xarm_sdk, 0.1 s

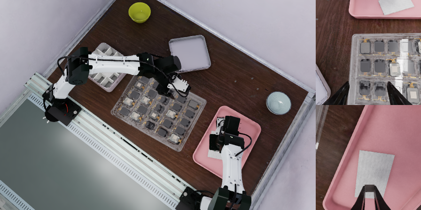R 264 -306 56, 14 5 -99, 54 -84 3, 15. L 335 -27 105, 11 -57 -82, -99 -12 -5, 64. Camera -17 -179 1175, 23 16 -96, 58 -81 0
right.set_servo_cartesian([263.6, -306.3, 56.2, 178.2, -8.4, 33.1])
right.set_gripper_position(134)
left.set_servo_cartesian([335.4, -27.5, 105.3, -176.8, -35.2, -84.8])
left.set_gripper_position(576)

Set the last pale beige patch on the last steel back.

right.set_servo_cartesian([283.9, -282.2, 65.2, 176.2, -9.4, 41.4])
right.set_gripper_position(99)
left.set_servo_cartesian([321.7, 9.6, 132.0, -175.4, -37.9, -88.1])
left.set_gripper_position(574)
